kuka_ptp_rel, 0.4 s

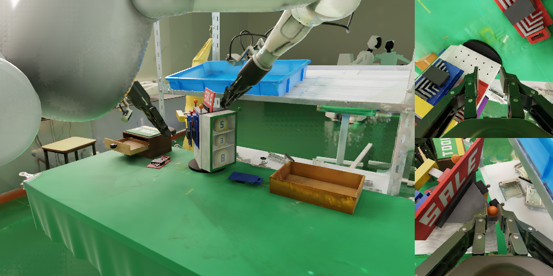R joints 118 -41 -90 77 -54 -50 32, 505 -53 248, 30 69 -65, 94 -35 6, 16. L joints -104 36 82 -60 56 72 127, 409 153 124, 12 -64 -76, 56 68 -48, 33. Camera -435 -534 422, 82 49 -28, 51 -86 0

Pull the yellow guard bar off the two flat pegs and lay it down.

R: PTP_REL {A1 0.01, A2 0.13, A3 -0.04, A4 0.27, A5 -0.06, A6 0.11, A7 0.13}
R: GRIP(14.9)
L: PTP_REL {A1 12.42, A2 -5.01, A3 -9.08, A4 2.74, A5 -10.64, A6 0.59, A7 3.36}
L: GRIP(34.0)
